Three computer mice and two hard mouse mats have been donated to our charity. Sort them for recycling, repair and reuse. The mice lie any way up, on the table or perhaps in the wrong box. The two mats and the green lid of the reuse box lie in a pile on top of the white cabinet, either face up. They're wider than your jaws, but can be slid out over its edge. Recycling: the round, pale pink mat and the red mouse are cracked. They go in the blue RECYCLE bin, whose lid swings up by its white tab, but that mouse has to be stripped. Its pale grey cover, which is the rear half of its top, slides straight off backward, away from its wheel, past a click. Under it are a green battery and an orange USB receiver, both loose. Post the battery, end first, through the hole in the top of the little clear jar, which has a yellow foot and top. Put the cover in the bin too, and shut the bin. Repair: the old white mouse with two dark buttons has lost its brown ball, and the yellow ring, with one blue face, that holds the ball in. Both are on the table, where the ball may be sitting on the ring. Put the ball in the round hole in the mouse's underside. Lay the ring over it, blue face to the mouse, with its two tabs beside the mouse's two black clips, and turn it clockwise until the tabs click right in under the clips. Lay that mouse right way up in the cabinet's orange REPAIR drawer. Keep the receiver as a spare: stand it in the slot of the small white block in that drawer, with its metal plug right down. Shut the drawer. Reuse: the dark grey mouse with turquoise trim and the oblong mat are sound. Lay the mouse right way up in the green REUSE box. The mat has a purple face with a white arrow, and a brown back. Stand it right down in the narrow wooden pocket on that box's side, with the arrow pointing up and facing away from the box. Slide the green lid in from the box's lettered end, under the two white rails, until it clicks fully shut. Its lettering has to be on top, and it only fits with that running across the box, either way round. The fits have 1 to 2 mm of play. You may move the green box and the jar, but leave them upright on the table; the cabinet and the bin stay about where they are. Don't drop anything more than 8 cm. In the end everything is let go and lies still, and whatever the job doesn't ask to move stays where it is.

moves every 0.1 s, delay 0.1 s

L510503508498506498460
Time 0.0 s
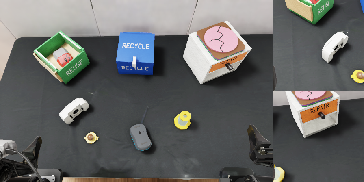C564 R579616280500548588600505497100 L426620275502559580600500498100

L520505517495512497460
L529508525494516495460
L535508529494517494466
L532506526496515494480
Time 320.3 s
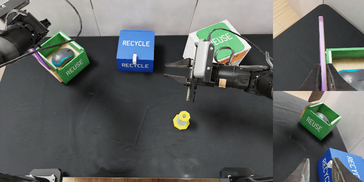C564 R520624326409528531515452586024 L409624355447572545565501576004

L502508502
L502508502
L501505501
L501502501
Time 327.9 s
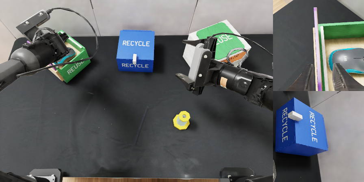C564 R532625337438540568512420559098 L419635352448572547567501574020

R529504516504515480500 L498495497
R531502516502515480500 L498494497
R532500516499515480500 L498495498
R533499515497515481500 L499497499
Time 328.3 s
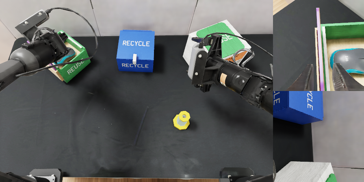C564 R541627342460549577503416555098 L418635352448572546566501575020

R534499513493515482500 L500498500
R534500511490514482500
R533503508485511484500
R531507506481511487500
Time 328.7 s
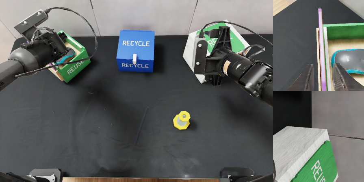C564 R553626347486561578497421561098 L418634351447572546566500575020

R530511504478508489500
R532512504477508491500
R531514503476505494500
R526515503476503496500
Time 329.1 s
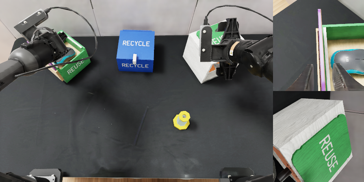C564 R562628349499576565496435576098 L418634352448572546566500575020

R518512501482501498500
R511513502486500500500
R508513504489500501500
R507513505491499500500
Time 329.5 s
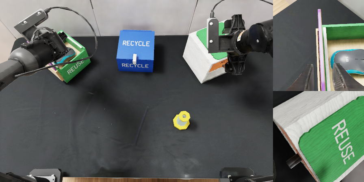C564 R569632350502587550498450587098 L418634352448572546566500575020

R505511504492499500500
R504510503493499500500
R504509503494499501500
R504509503494499501500
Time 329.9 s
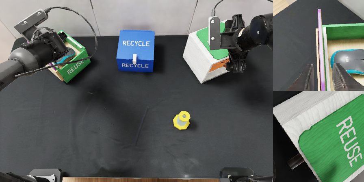C564 R571635352501590543499457590098 L418634352448572546566500575020

R504509503494499500500
R503507502494499500500
R502505501496499500500
R501503500497499500500
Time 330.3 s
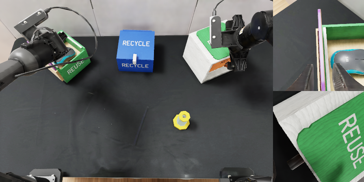C564 R572637353500592540499460592098 L418634352448572546566500575020

R500502500
R499502500
R499502500
R499502499
